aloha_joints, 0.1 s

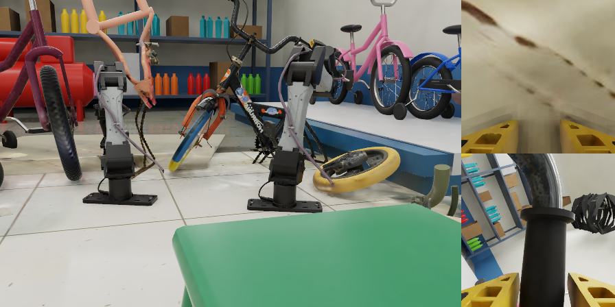R joints -21 112 86 69 -38 -45, 513 -322 449, 75 37 54, -36 -46 81, 35. L joints 26 126 88 -26 13 23, 475 421 14, 49 0 -87, 0 -100 0, 29. Camera -1040 -187 361, 97 10 -20, 10 -99 1
[0.454, 2.193, 1.539, -0.453, 0.225, 0.396, 0.31, -0.372, 1.947, 1.500, 1.200, -0.670, -0.785, 0.37]

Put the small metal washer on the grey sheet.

[0.458, 2.153, 1.556, -0.522, 0.224, 0.402, 0.32, -0.395, 2.013, 1.526, 1.224, -0.665, -0.767, 0.00]
